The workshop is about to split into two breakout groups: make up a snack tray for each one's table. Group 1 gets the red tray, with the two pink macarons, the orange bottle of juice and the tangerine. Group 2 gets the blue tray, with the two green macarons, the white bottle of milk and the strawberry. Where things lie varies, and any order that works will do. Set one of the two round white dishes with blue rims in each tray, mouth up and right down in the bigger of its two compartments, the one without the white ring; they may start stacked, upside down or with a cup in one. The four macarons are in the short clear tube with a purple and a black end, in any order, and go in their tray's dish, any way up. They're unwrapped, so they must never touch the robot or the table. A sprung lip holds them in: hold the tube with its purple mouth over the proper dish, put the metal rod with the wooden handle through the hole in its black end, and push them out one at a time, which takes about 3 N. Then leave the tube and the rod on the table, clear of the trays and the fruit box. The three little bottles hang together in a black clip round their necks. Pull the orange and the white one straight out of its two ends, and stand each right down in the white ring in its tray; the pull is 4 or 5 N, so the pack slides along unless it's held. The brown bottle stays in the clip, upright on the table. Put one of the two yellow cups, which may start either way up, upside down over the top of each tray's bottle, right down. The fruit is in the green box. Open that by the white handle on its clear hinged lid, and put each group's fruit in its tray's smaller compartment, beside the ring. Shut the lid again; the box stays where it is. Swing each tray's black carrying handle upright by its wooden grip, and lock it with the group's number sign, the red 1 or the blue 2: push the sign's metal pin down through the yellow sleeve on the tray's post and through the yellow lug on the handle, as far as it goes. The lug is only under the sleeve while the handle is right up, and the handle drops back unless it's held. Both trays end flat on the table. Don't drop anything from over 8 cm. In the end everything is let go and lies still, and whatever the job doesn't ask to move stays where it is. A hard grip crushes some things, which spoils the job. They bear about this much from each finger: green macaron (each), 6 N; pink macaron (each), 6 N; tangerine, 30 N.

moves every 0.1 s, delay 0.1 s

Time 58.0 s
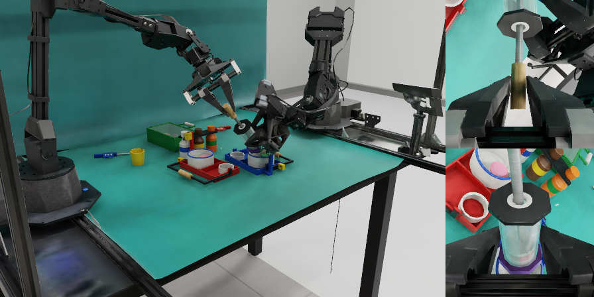C520 R516589522432553550517444581038 L503570506551581472586449506014

L501501503
L501500502
L501500503
L500500502
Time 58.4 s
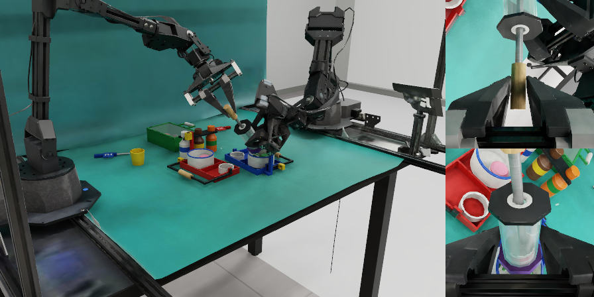C520 R516589522432553550517444581038 L503570506551581472585448506014

L500500502
L500500502
L501499502
L500499502
L500499501
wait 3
L493487495
L487475489500501499490
L482467486
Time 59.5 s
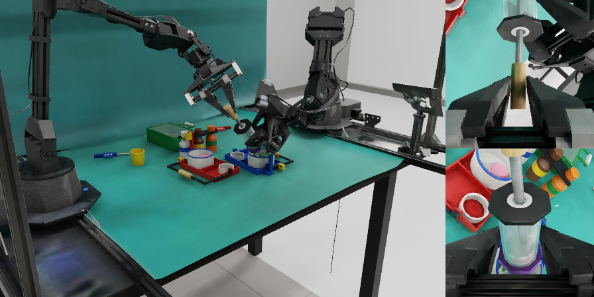C520 R516589522431552550517444581038 L503569506550582472586449505014

L481467485498501499490
L482469487
L483470488
L482477487497499500490
